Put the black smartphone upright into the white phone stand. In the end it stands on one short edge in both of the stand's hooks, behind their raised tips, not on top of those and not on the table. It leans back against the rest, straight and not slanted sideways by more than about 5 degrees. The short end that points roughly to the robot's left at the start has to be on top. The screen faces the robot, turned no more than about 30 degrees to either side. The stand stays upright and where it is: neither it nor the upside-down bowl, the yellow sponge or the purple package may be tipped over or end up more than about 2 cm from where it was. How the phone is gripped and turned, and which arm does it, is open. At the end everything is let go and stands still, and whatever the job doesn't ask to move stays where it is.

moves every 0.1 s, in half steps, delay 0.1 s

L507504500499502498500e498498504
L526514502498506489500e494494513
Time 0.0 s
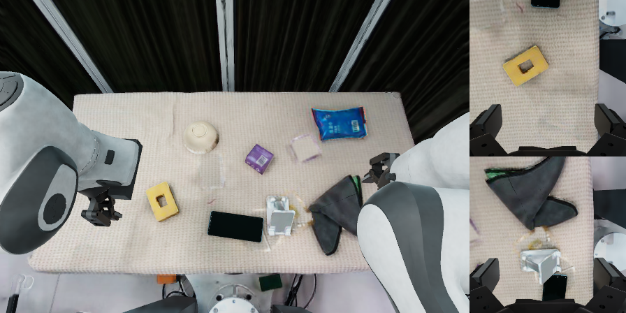C568 R561637279499600503494503400085e554555158 L440640285501600498493499400085e429555168

L555528507496512479500e490488528
L589548511493518468500e484478552
L616566512490524459500e479472574
L634584510487526451500e479466595
L643594509486524447500e483464612
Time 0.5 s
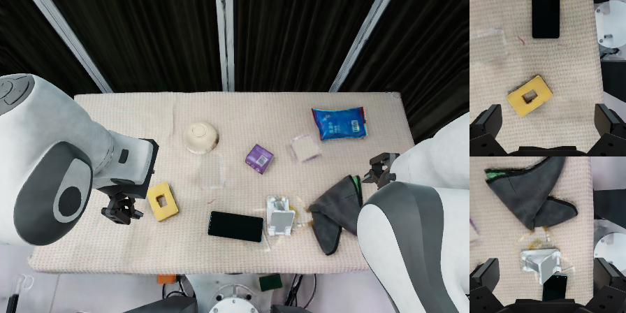C568 R561637279499600503494503400085e554555158 L453644286517598496485498401085e427553173

L643602509488520446500e490466626
L636608506489514447500e500470634
L624614502490508452500e512476638
L605622500492502459500e524484638
L584630497495496470500e536490634
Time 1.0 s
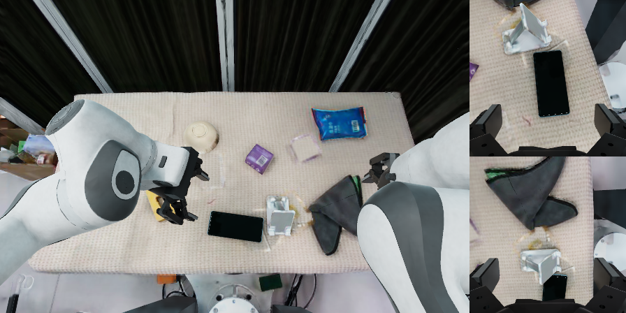C568 R561637279499600503494503400085e554555158 L479660287549586487475499403085e427548193

L560634493497492481500e546498628
L538636489498490489500e554504618
L518630483501490497500e557510604
L502622482501490502500e555512591
L490606481502492506500e551514574
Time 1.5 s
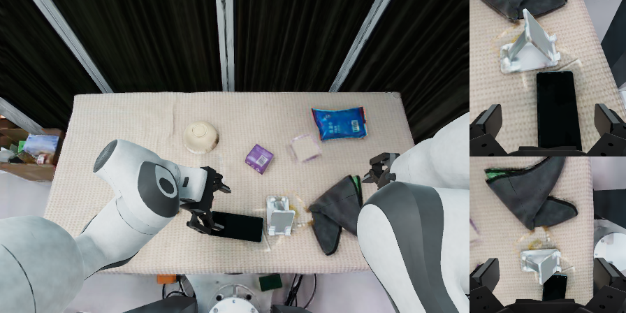C568 R561637279499600503494503400085e554555158 L491682285560579489482500402085e434548213

L485586484501494509500e543514558
L485562488501496509500e531510539
L490538492e518506524
L495520496
L499510498
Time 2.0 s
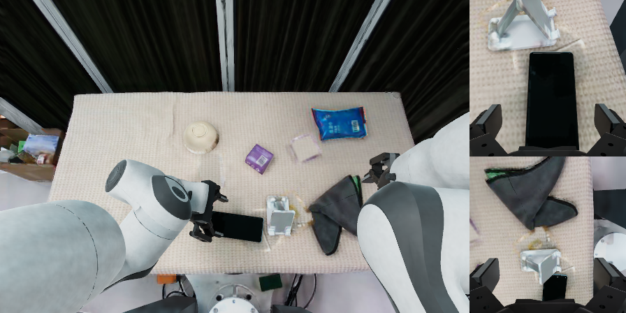C568 R561637279499600503494503400085e554555158 L489695283557582491486499401085e440549222

L501508497
L501508497
L501508497
L501508497
L499506496
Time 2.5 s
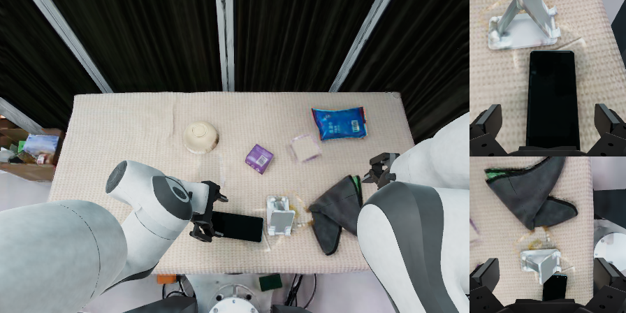C568 R561637279499600503494503400085e554555158 L489695283557582492486500401085e440550222

L499504496
L499502498
hold
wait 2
L509514496
L519530492
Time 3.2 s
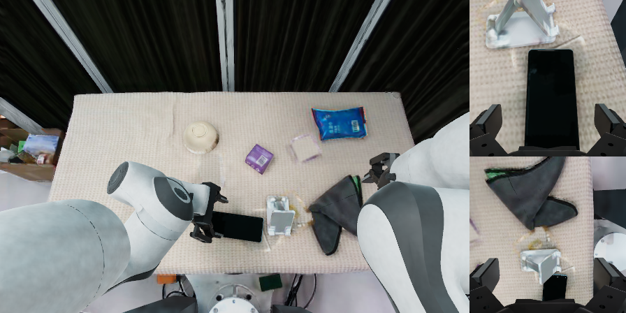C568 R561637279499600503494503400085e554555158 L489696282556582492486500401085e441550223

L531552489
L540566488
L533556495
L533556502
L531550511
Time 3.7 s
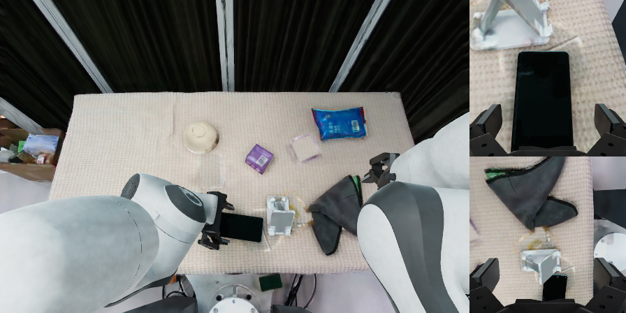C568 R561637279499600503494503400085e554555158 L493703279557582492486500401085e447552228

L531546511
L527536511
L524532511
L522526512
L520522513
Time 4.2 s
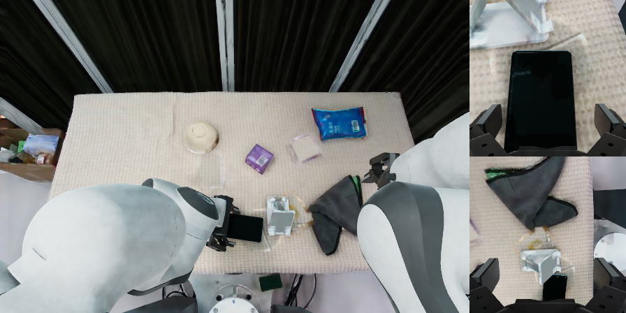C568 R561637279499600503494503400085e554555158 L497710278556582491486499401085e454556234

L519522511
L517518511
L518518509
L518518509
L517514511
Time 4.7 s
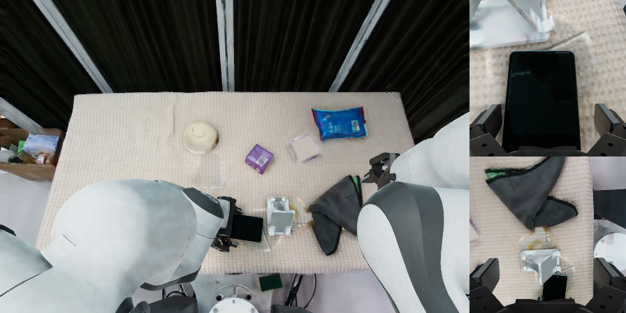C568 R561637279499600503494503400085e554555158 L499714278556582491486499401085e456558237

L512510511
L509506511
L508502512
L508500512
L508500509
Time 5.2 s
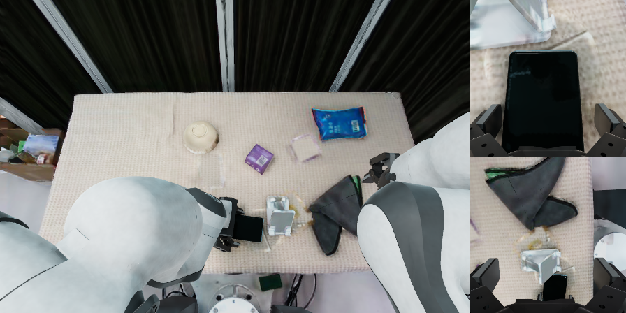C568 R561637279499600503494503400085e554555158 L500715279556582491486499401085e458559238

L505502504
L501502502
hold
hold
hold
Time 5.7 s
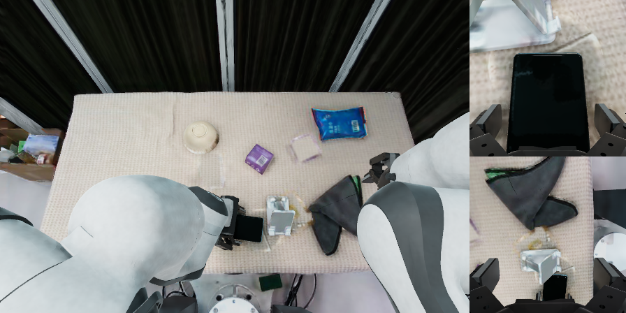C568 R561637279499600503494503400085e554555158 L501715279556582491486500401085e458560239

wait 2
L500498500502500499460
L500498500502500499460
L500498500502500499460
L497496495499500498460
L496500493499502498460
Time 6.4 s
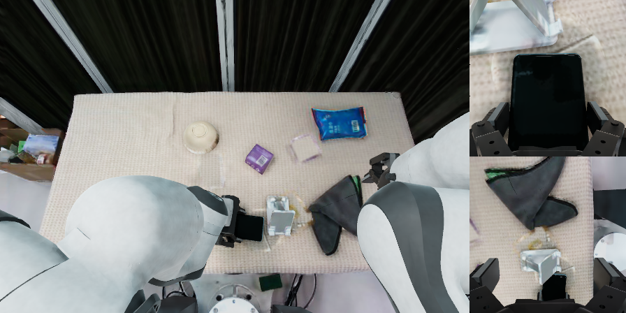C568 R561637279499600503494503400085e554555158 L501715280557582492486500401070e458559238

L497498495499502498460
L497498495499502498460
L497498495
L497498495
L497498495
L497498495
L492486496
L489472495
L484442494500502500490
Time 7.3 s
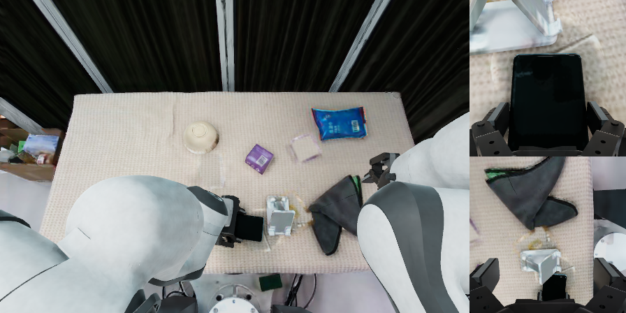C568 R561637279499600503494503400085e554555158 L501715280556582492485500401070e457559238

L481410496501502502490
L482370495506508506490
L483340492514514510490
L491332487522520514490
L499336477527524516490
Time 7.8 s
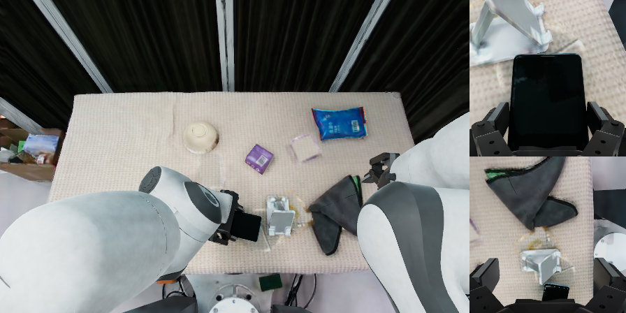C568 R561637279499600503494503400085e554555158 L498702280551585488474502403070e449553228

L511356469529526519490
L517376465530528521490
L523398466530528521490
L522412471530528521490
L522426476530528521490
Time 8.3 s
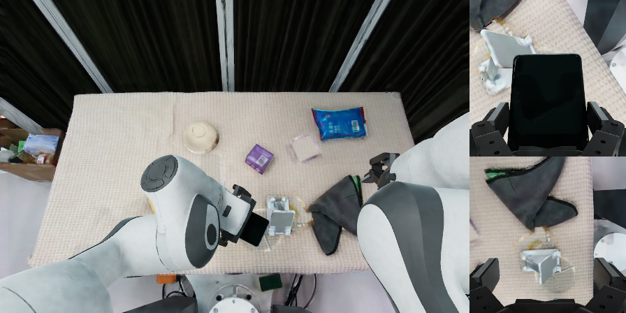C568 R561637279499600503494503400085e554555158 L501679276538592493451513414070e433547205

L523434480530528521490
L526444481529528522490
L528448481529528522490
L531454485529528522490
L534458487529530522490
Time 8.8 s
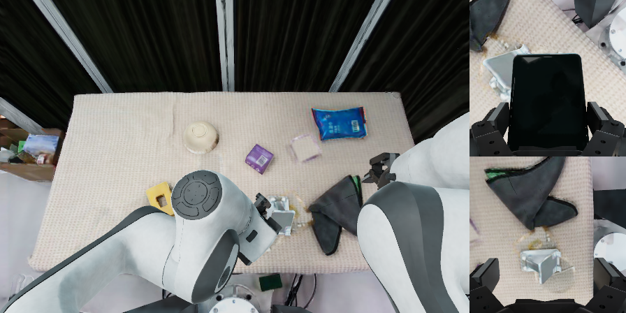C568 R561637279499600503494503400085e554555158 L507671273525597503430520431070e430548194

L538462492529530522490
L542466494529530522490
L545470499529528522490
L546476501530528521490
L547484505529530519490
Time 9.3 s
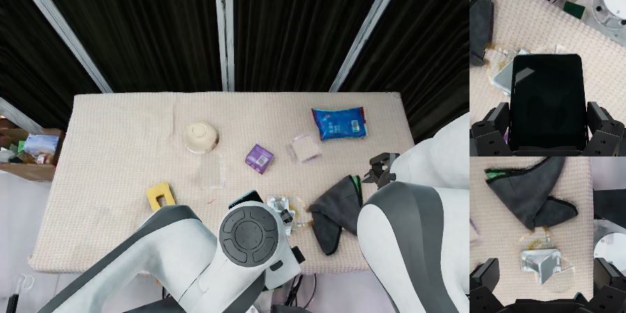C568 R561637279499600503494503400085e554555158 L513667270512598516413518454070e432548190

L550490507529530519490
L554502512529530519490
L560510518528530517490
L562522524527532516490
L564530527527532516490
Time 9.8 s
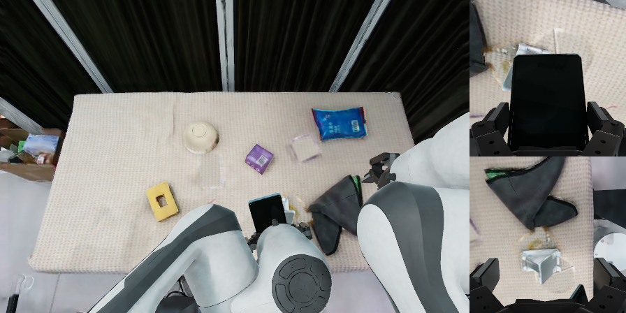C568 R561637279499600503494503400085e554555158 L518668270502595532403509479070e438549190

L559540535524528511490
L555544536519522507490
L551542533514518503490
L548536528510512501490
L544522519505506497490
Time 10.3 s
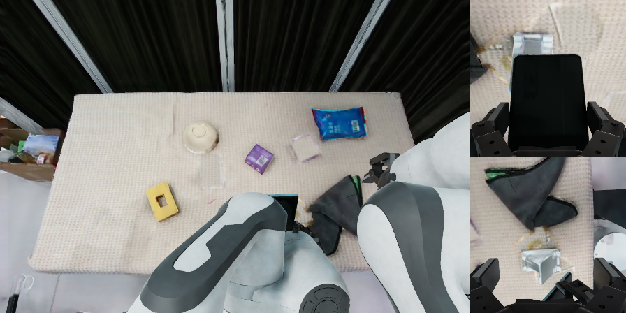C568 R561637279499600503494503400085e554555158 L523677276498589546400498500070e447549201

L539516515503502493490
L532510515503498493490
L525508517504498495490
L523508516504496495490
L523508516504496495490
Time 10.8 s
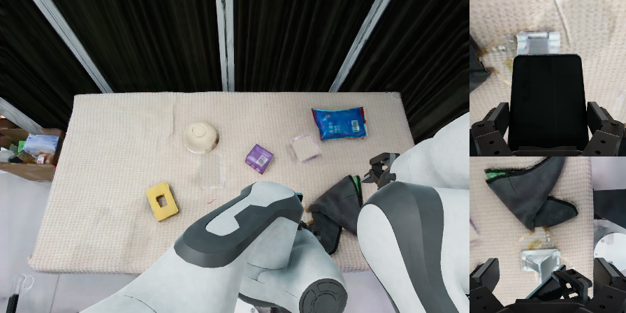C568 R561637279499600503494503400085e554555158 L526681278500589546400497504070e449549212

L523508516504496495490
L522508514504496495490
L522502512501496494490
L520498508501494494490
L517494508503494493490
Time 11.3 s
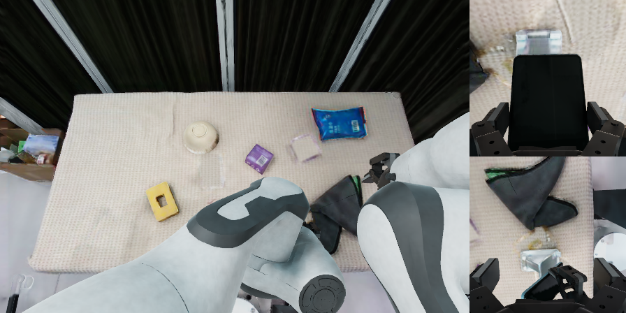C568 R561637279499600503494503400085e554555158 L526684280500588547400497505070e450550218

L517492508504494495490
L516490506504496495490
L516490506504496495490
L515492504504496495490
L511496502
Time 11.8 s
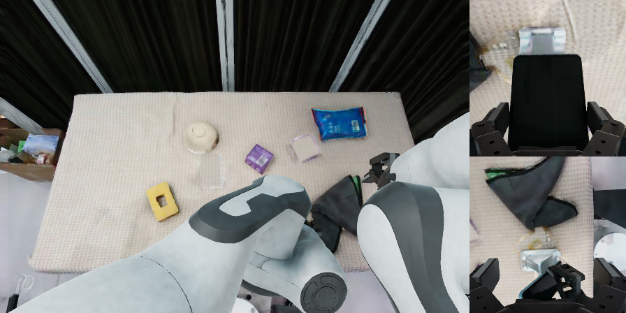C568 R561637279499600503494503400085e554555158 L528683281500588547400498504070e450550219

L506498498
L502500496
hold
hold
hold
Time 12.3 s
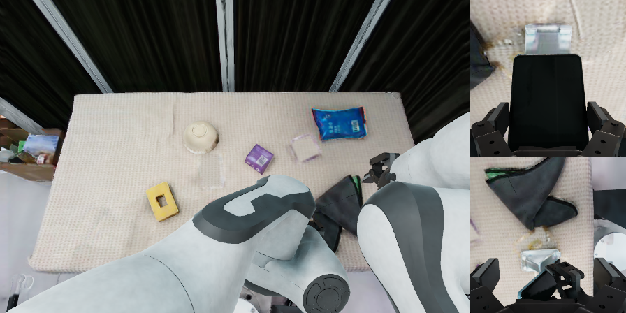C568 R561637279499600503494503400085e554555158 L529683281501588548400499503070e450551220

hold
L498506501
L498512504
L499518506
L500522507
L501524509
L502526511500502500490
L502526511
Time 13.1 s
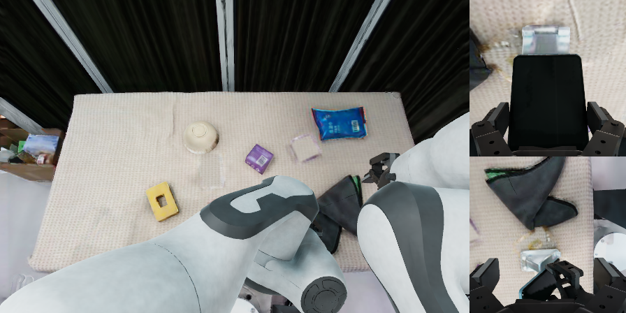C568 R561637279499600503494503400085e554555158 L528685281501587549400499503070e450551223

L503526508
L503534505
L503538505500502500490
L503532505
L503532501
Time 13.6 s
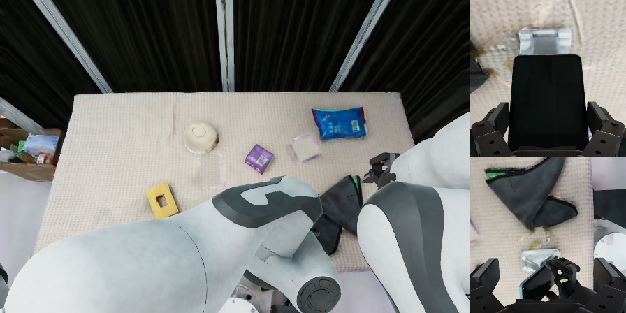C568 R561637279499600503494503400085e554555158 L528690282501586550400498505070e451553229

L503528501
L501524502
L502522499
L501522497
L499522496
